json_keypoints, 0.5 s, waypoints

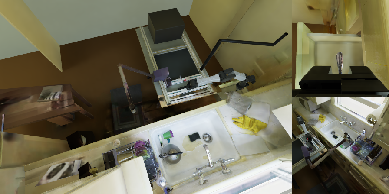R 155 565 -70, 19 43 -88, 98 -5 19, 9. Camera 452 -618 1313, -36 12 -93, 31 95 0
{"arm": {"points": [131.8, 514.4, 36.1, 140.5, 566.2, -72.7, 169.4, 564.7, -67.2]}}

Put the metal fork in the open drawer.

{"arm": {"points": [127.4, 504.2, -53.5, 139.8, 553.8, -162.5, 159.4, 553.8, -158.5]}}
